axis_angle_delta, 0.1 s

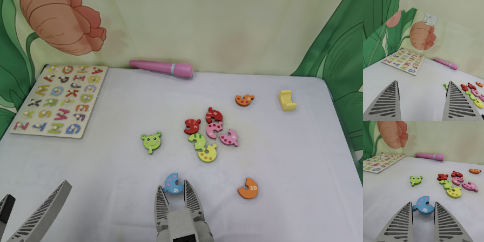R 398 27 44, 80 23 -55, 27 -96 0, 53. L 350 273 156, 92 4 -39, 16 -94 29, 119. Camera 268 -11 562, 52 5 -85, 5 -100 -3

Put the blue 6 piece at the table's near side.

right position: 0.1 -0.1 -2.1; rotation: -0.24 -0.27 -0.93 0.4; gripper: 4.0
